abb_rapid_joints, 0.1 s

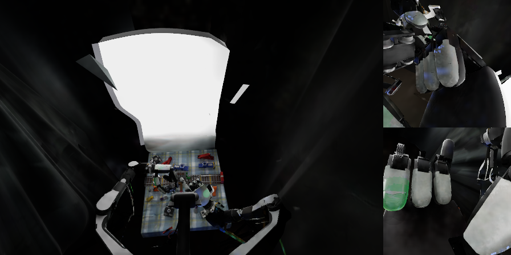R joints -48 -66 40 -7 90 -110, 364 4 238, 29 90 -31, -24 -25 -94, 68, tips 51 125 67, 59 32 75, 27 85 -6, 44 78 -15, 57 75 -29. L joints 26 -79 108 70 -83 -64, 363 81 202, -90 -40 17, 41 -91 9, 52, tips 37 -110 74, 41 -36 82, 19 -77 4, 34 -75 -9, 48 -74 -22. Camera -47 -45 1183, 64 0 -77, -3 -100 -3
T_ROB_R: MoveAbsJ [-47.8,-66.0,39.6,-7.2,89.9,-110.0], vmax, fine, tool0;
T_ROB_R: g_MoveTo 68.3;
T_ROB_R: Set_thumb [50.7,124.7,67.2];
T_ROB_R: Set_index [59.5,32.4,74.8];
T_ROB_R: Set_middle [27.3,84.9,-6.0];
T_ROB_R: Set_ring [44.1,78.3,-15.1];
T_ROB_R: Set_little [57.2,75.4,-29.1];
T_ROB_L: MoveAbsJ [25.7,-79.2,107.8,70.3,-82.7,-63.8], vmax, fine, tool0;
T_ROB_L: g_MoveTo 51.6;
T_ROB_L: Set_thumb [36.6,-110.4,73.8];
T_ROB_L: Set_index [40.9,-36.2,81.5];
T_ROB_L: Set_middle [19.3,-76.6,3.7];
T_ROB_L: Set_ring [34.3,-75.4,-8.7];
T_ROB_L: Set_little [48.1,-74.3,-22.3];

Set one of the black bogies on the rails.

T_ROB_R: MoveAbsJ [-50.9,-69.5,35.2,-5.0,95.8,-115.3], vmax, fine, tool0;
T_ROB_R: g_MoveTo 74.1;
T_ROB_L: MoveAbsJ [28.4,-82.2,109.4,65.1,-81.2,-69.4], vmax, fine, tool0;
T_ROB_L: g_MoveTo 36.5;
